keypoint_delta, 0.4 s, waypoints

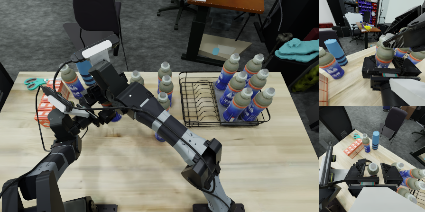R -208 553 412, -53 58 63, 77 0 64, 68. L -199 644 407, 59 11 80, 81 -5 -59, 64. Camera 848, 1 86 50, 100 -1 0

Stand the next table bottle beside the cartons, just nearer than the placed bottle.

R538513468508508506522507502 L461504497423499562478493496
